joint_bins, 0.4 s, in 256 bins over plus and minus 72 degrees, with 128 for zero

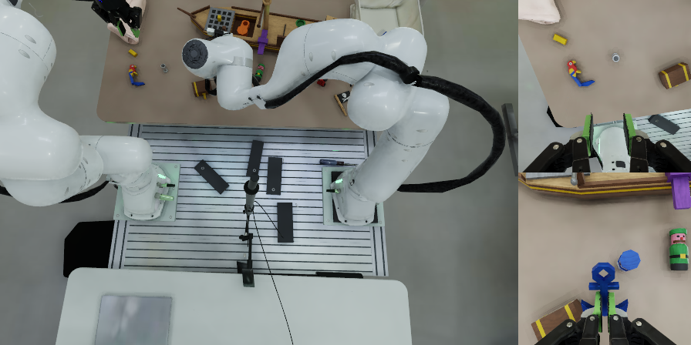R joints 47 15 16 -113 -39 129 101, 364 116 82, 47 -7 -88, -19 -98 -2, 8. L joints 1 -30 -4 -133 -2 101 8, 388 380 252, 0 0 -100, -17 -99 0, 38. Camera -240 -26 1003, 25 0 -97, 3 -100 1

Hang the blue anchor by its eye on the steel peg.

144 143 118 140 85 115 157 0 128 128 128 128 128 128 128 112
